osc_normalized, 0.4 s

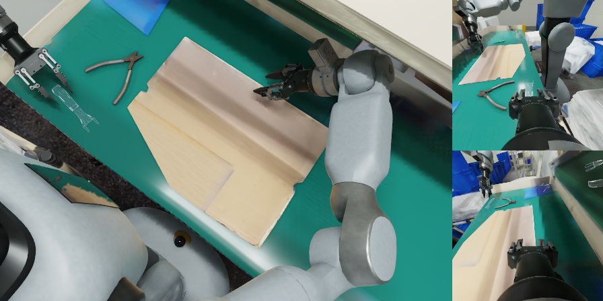R 546 8 47, -12 68 -72, 99 2 -15, 53. L 215 378 59, -10 -76 -65, -99 12 0, 42. Camera 116 -206 961, 24 19 -95, 61 -79 0

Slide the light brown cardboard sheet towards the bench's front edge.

[0.002, 0.006, -0.202, -0.012, 0.005, 0.004, -0.06, 0.007, -0.004, 0.004, -0.004, -0.007, -0.001, 0.17]
